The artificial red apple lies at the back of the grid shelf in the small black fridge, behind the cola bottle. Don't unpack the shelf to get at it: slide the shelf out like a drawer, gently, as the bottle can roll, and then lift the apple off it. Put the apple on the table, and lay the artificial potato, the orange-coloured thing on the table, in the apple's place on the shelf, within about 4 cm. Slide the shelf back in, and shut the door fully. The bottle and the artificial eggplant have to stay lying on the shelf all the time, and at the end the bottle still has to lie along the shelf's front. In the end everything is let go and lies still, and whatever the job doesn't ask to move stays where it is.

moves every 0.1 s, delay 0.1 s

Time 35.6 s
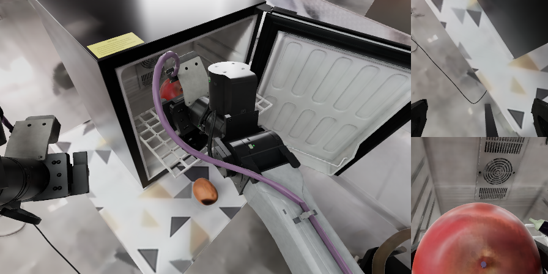C553 R492579338446530579580490559079 L441597295488587548598502520090

R497484471504501502500
R494497465500500500500
R496508467497500498500
R497518468495500496500
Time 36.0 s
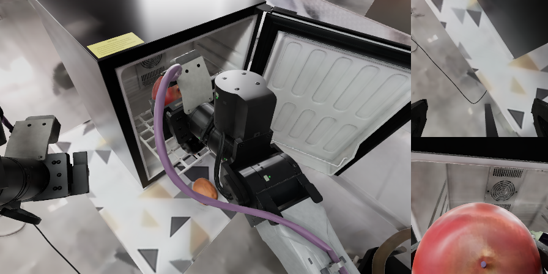C553 R490571327442520579579489561079 L441597295488587548598502520090

R496524468495499495500
R495528467495499494500
R495532468495499494500
R496533470495499494500
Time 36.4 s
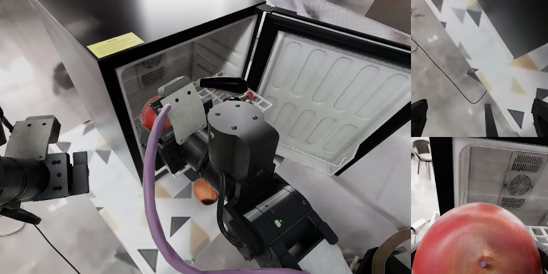C553 R487574314438522575575488565079 L441597295488587548598502520090

R497537471494498494500
R500530484495500494500
R499532485495500494500
R497535485495500494500
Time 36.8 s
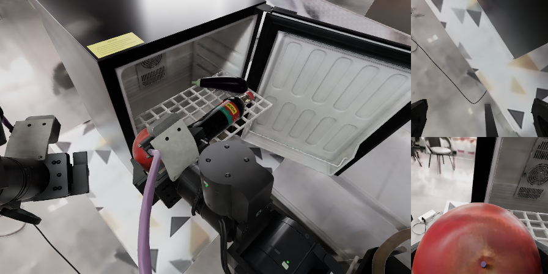C553 R485581303434526570570488570079 L441597295488587548598502520090

R493543478494498493500
R497532487496500494500
R496531489497500495500
R493534490497499496500
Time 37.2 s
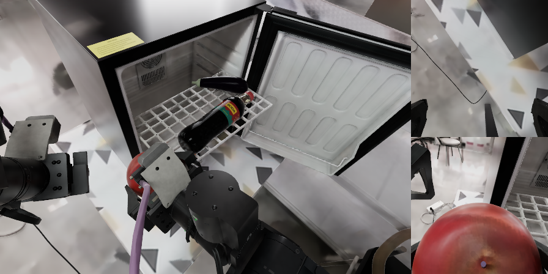C553 R482590296431531565565488575079 L441597295488587548598502520090

R490534488497498496500
R489536491496498495500
R489535495497499495500
R489538496497500495500
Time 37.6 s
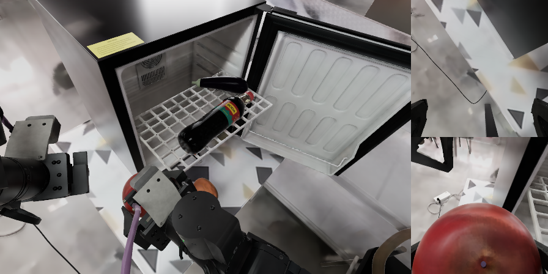C553 R478600290429537560560488579079 L441597295488587548598502520090

R490543498496500493500
R491544500496500492500
R491545502495501492500
R493535503497501494500
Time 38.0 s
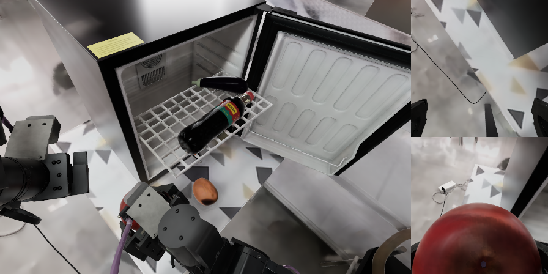C553 R475613287429544555556488582079 L441597295488587548598502520090

R493535503496500494500
R493535503497500494500
R491542502495499493500
R493535502496499494500
